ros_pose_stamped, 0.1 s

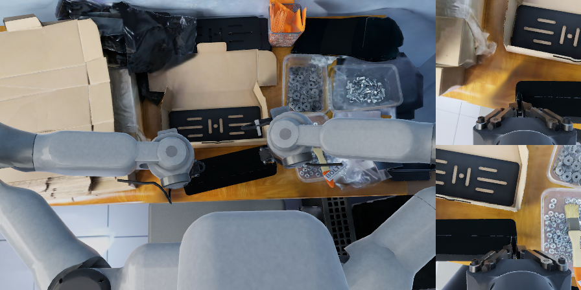R 299 -150 104, 3 1 -100, 22 -98 0, 9. L 257 89 109, 4 1 -100, 23 -97 0, 9. Camera 91 1 1241, 21 0 -98, -2 -100 0
right_pose: {position: {x: 0.2995, y: -0.1496, z: 0.1036}, orientation: {x: -0.994, y: -0.111, z: -0.018, w: 0.003}}
right_gripper: {position: 0.0086}
left_pose: {position: {x: 0.2571, y: 0.0885, z: 0.1093}, orientation: {x: -0.993, y: -0.115, z: -0.021, w: 0.005}}
left_gripper: {position: 0.0086}

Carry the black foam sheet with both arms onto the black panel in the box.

right_pose: {position: {x: 0.3249, y: -0.1418, z: 0.1168}, orientation: {x: -0.995, y: -0.095, z: -0.031, w: 0.005}}
right_gripper: {position: 0.0000}
left_pose: {position: {x: 0.2904, y: 0.0943, z: 0.1183}, orientation: {x: -0.995, y: -0.093, z: -0.028, w: -0.001}}
left_gripper: {position: 0.0000}
